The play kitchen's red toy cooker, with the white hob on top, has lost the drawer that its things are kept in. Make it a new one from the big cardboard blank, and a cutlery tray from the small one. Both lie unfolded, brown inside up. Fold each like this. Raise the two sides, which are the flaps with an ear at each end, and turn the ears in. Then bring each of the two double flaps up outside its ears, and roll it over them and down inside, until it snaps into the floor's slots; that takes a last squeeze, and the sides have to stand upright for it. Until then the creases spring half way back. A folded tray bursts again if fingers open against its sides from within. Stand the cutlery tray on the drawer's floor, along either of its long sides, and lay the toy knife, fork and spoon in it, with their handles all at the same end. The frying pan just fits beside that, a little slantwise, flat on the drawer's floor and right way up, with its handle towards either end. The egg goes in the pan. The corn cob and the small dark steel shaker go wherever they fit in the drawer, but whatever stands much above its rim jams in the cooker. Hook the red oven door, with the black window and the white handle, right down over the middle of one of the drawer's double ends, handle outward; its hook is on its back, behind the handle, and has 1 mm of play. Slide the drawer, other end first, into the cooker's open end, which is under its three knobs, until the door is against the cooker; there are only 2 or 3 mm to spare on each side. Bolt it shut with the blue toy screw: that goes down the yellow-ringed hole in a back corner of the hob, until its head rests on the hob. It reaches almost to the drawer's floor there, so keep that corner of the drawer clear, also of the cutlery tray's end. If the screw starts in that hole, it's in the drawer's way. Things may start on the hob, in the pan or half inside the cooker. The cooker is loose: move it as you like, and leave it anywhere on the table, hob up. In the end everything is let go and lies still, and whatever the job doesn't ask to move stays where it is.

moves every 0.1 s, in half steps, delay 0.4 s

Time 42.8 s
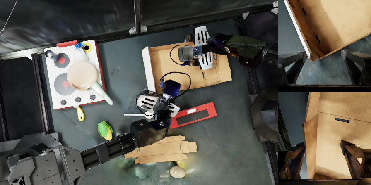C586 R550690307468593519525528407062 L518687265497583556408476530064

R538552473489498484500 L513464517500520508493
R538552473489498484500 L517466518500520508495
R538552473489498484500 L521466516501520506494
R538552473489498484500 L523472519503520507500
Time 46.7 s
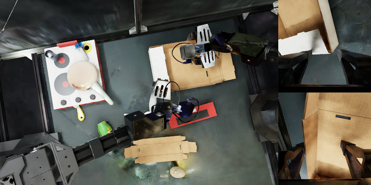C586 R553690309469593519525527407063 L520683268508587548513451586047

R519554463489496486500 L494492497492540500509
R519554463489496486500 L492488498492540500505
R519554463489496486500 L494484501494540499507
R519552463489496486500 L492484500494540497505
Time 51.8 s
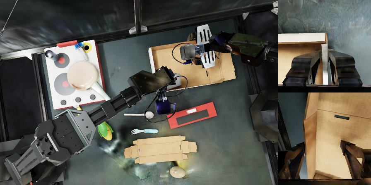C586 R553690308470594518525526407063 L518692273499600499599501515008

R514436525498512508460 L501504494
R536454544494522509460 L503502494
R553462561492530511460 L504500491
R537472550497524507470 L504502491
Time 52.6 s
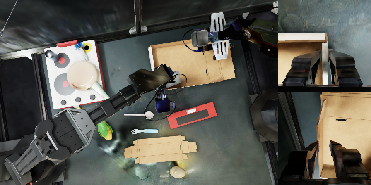C586 R561677313470594517515522404010 L518691274499600500599501516008

R526548536489532512500 L503500494
R514562521490528510500 L503500494
R511556508488534510500 L503500494
R506544503486540511500 L503500496
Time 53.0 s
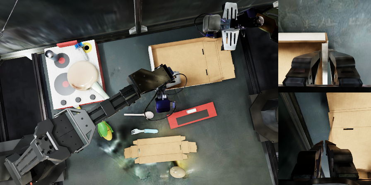C586 R569676321468593517499518402000 L518691274499600500599501516008

R507528475483544513500
R514514450483546513500
R503504442483544513500
R491494443485542513500
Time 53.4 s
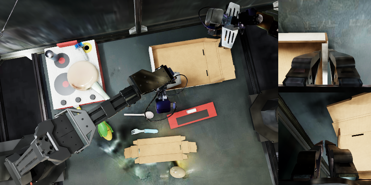C586 R571685324465592517480511403000 L518691274499600500599501515008

R497470453488536512500
R507440463490530510500
R516424472490528508500
R513448484495518505500
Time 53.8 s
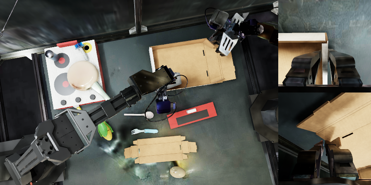C586 R572688316463591518453498412000 L518691273499600500599501515008

R513476464495516505500
R514492440493520507500
R513494423491524506500
R507496442495516505500
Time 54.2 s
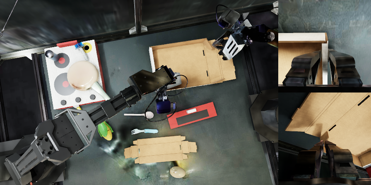C586 R573678310461590519437489423000 L518691273499600500599501515008

R509498443495516505500
R512500435493522507500
R513500423491524506500
R509502443495516505500
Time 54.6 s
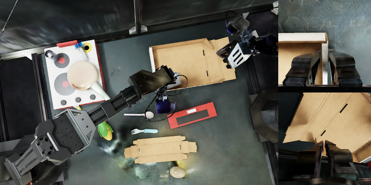C586 R575676300459589519429482432000 L518691273499600500599501515008

R509502443495514503500
R512504435493520505500
R513504423493522505500
R511504443495514503500
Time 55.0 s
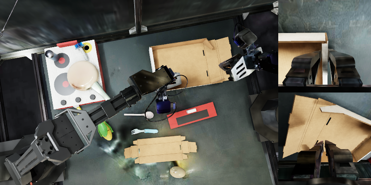C586 R577675288458588520421475444000 L518691273499600500599501515008

R508530457495514503500
R509558465493522505500
R507566465493522505500
R500554478491524504500
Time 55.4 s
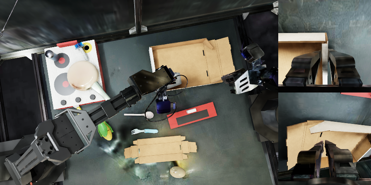C586 R579675276457588521415469457000 L518691273499600500599501515008

R499542496489528506500
R495528527493518503500
R492518553
R481508568
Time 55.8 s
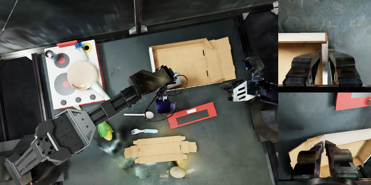C586 R580682269456587524411462474000 L518691273499600500599501515008

R467502565498506502500
R487474544
R514448531498506502500
R524444521500506502500
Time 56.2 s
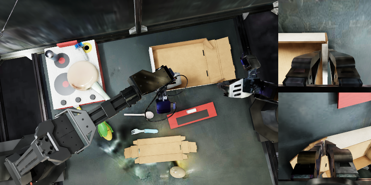C586 R579687273457587524410461482000 L518692273499600500599501515008

R539460530
R551474540
R554484547
R554492545498506502500
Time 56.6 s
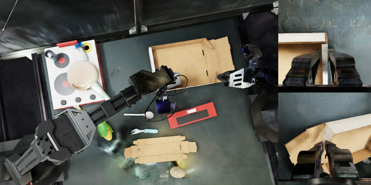C586 R579682280457587524410460484000 L518692273499600500599501515008

R551496540
R549498540496506501500
R537500532496504501500
R526508525
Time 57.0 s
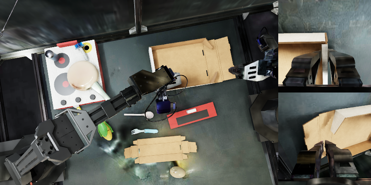C586 R588677286457587525410460482000 L518692273499600500599501515008

R518516522
R517518519
R515518515
R514516513
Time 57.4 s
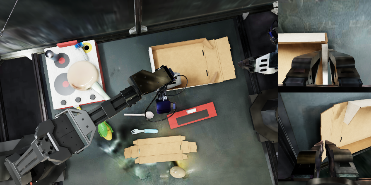C586 R596677291456587525410459483000 L518692273499600500599501515008

R512518511
R515520509
R515520509
R511516506
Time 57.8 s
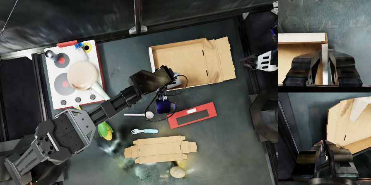C586 R598678294456586525410459483000 L518692273499600500599501515008

R508514502
R506512499
R506510499
R506510499
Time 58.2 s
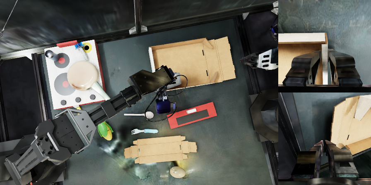C586 R600680295456586525410459483000 L518692273499600500599501515008

R504508499
R504506501
R502504500
hold
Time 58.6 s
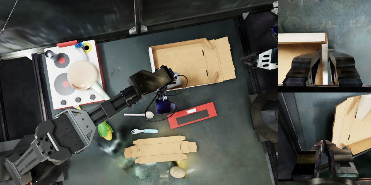C586 R600681296456586525410459483000 L518692273499600500599501515008

hold
hold
hold
hold
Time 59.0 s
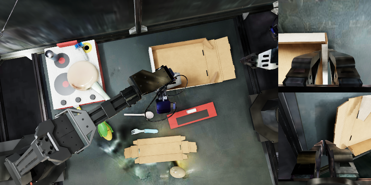C586 R601682296456587524410459484000 L518692273499600500599501515008

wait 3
R500524502
R499550504
R498552502
R496540499498506500500
R467518490498506500500
R436500484
R432492481
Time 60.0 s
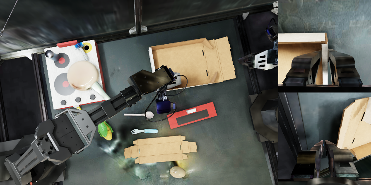C586 R601687296457587524410460482000 L518692273499600500599501515008

R429486486
R421482487
R439484490504494501500
R440484493504494501500
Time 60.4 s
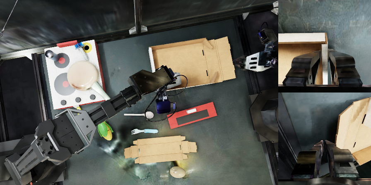C586 R595690295458587525409460486000 L518692273499600500599501515008

R436484494
R431476489504494501500
R436472484504488501500 L505500497
R463462493504490501500 L505500497
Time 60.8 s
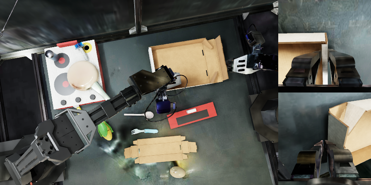C586 R585688293458587525409460487000 L518692273499600500599501516008

R482454497502494500500 L503500496
R486446499
R484446501
R472464497504496503514
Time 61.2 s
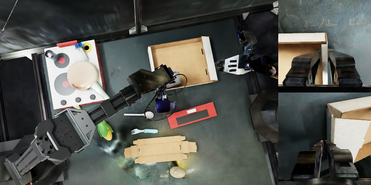C586 R576685292458588525409460487000 L518692274499600500599501516008

R464482497504496503508
R466502496504496503521
R472514497504498503515
R482520499502500502522
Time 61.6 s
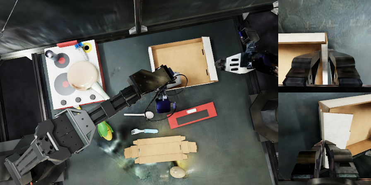C586 R575679291459588524409461486002 L518692274499600500599501516008

R492524498502500502514
R500528498492496486500
R502524498485492473494
R502522498482490466484
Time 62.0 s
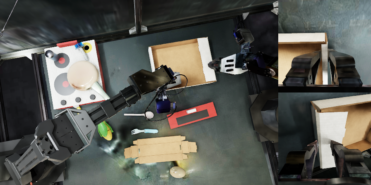C586 R570680291457587525410460485025 L518692274499600500599501516008

R506520501482492464486
R506520499482492464488
R506516499486494469492
R504514499487496473500
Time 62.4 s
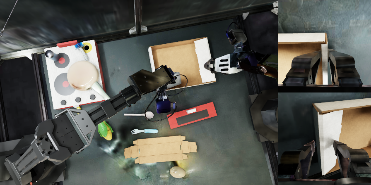C586 R570685291465592518407468485030 L518692274499600500599501516008

R502512500490498478500
R502512500490498478500
R500512500490500476500
R500508500493500482500
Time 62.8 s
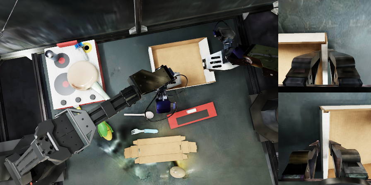C586 R571689291484598507403485483016 L518692273499600500599501516008

R502502500498500489493
R502498498501500496493
R500496500500500498495
hold
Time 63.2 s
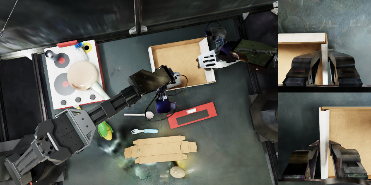C586 R571691291497600500402497483016 L518692273499600500599501516008

R500496498
hold
R500496500502500500489
hold
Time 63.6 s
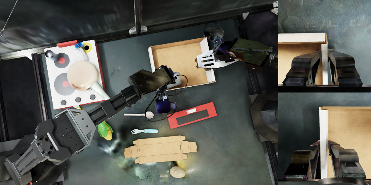C586 R571692291500600499402500483012 L518692273499600500599501516008

R498496500500500502494
R496496499500500502493
R498496500500500502493
R498496500
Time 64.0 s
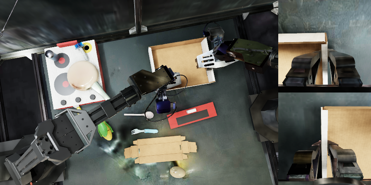C586 R572692291501600499402501483008 L518692273499600500599501515008

hold
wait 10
R489498492 L491500492
R479498484 L481498484
R468498474 L470496476
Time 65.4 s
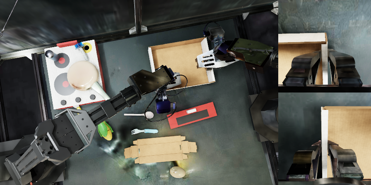C586 R571691291500600499402500483008 L518692273499600500599501515008

R463500472 L466498473
R466502475 L468498476
R477504483 L479500484
R480506486 L482500486500498500493
R482508488 L484500487
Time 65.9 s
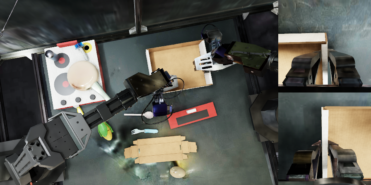C586 R568691288499600499401499483008 L514691270499600500599501515008

R482508488 L486500487
R484508489 L486500489
R485506491 L488500489
R488508489 L488500489
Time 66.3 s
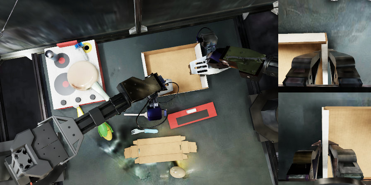C586 R564690285499600500401499483008 L510691267499600500599501515008

R486510489501498496493 L490502490
R489510492 L493502493
R495510495 L497500495
R498508500
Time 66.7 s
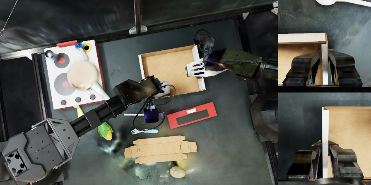C586 R561690283499600500402499483008 L508691265499600499599501515008

R498508500500498498517 L500500500500498500517
R498508500500498498517 L502498500500498500517
R500508500501498496513 L502498500500498500513
R504508503
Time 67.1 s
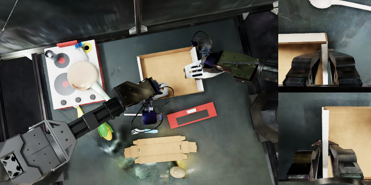C586 R560691282499600500402499483008 L506692264499600499599501516008

R504506503
R504502503
hold
hold
